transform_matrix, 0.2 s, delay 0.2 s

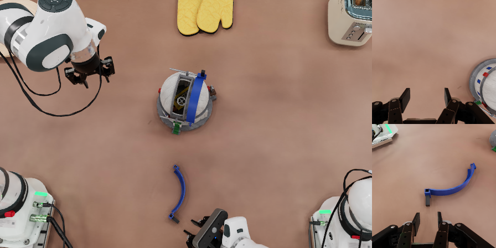R -66 -36 50, 33 60 -72, 82 -56 -9, 36. L 345 287 223, 2 1 -100, 35 -93 0, 65. Camera -143 -27 1090, 38 3 -92, 6 -100 0
right matrix: 0.462 0.823 0.331 -0.066 0.566 -0.561 0.604 -0.036 0.683 -0.092 -0.725 0.050; gripper: 0.036
left matrix: 0.935 0.355 0.021 0.345 0.355 -0.935 0.009 0.287 0.023 -0.001 -1.000 0.223; gripper: 0.065

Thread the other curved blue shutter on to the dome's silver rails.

right matrix: 0.435 0.834 0.340 -0.050 0.568 -0.547 0.614 0.003 0.698 -0.074 -0.712 0.028
left matrix: 0.935 0.355 0.020 0.344 0.355 -0.935 0.009 0.287 0.022 -0.001 -1.000 0.223
